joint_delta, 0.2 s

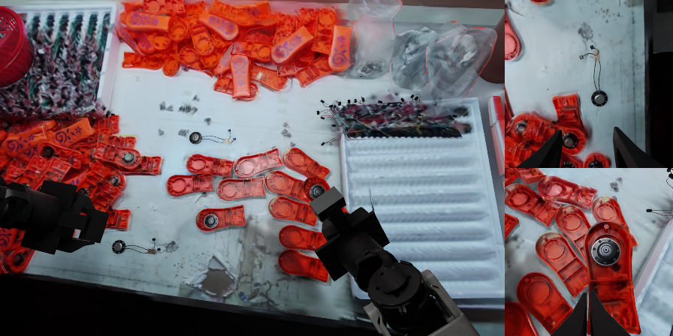R joints 1 -32 33 111 -21 -47 5, 484 -59 73, 54 45 -71, 66 -75 2, 3. L joints 3 64 -24 -111 -13 22 75, 417 322 118, -2 -26 -97, -100 9 0, 42. Camera 358 -39 782, 27 16 -95, 14 -98 -12

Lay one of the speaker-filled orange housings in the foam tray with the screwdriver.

R529516456504486495464497 L500500500500500500500501
